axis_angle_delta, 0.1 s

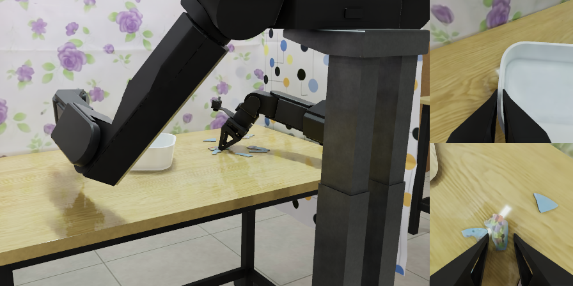R 516 -111 13, 42 37 -83, 66 -75 0, 44. L 561 308 62, 56 -27 -78, -43 -90 0, 8. Camera -642 637 381, 82 -51 -25, -52 -85 0

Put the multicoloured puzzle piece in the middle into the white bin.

right position: -0.2 0.0 -1.1; rotation: -0.33 0.94 -0.09 1.2; gripper: 4.5
left position: 0.0 0.0 0.0; gripper: 0.3
